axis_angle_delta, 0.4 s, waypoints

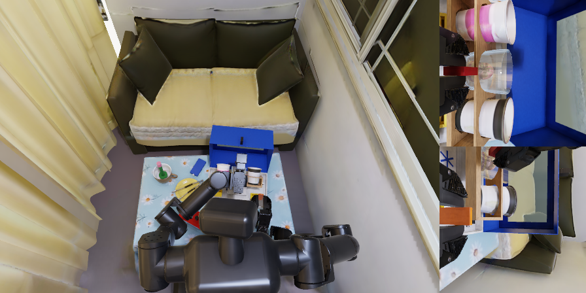R 368 -196 116, 95 -15 -27, -15 -99 0, 25. L 463 -86 143, 48 -8 -87, -16 -99 0, 12. Camera -143 45 1392, 54 -3 -84, -5 -100 1

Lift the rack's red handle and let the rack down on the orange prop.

right position: 1.7 1.9 -0.9; rotation: -0.77 0.25 -0.59 0.5; gripper: 1.0
left position: 0.1 0.2 -0.2; rotation: 0.09 0.99 0.14 0.7; gripper: 0.0
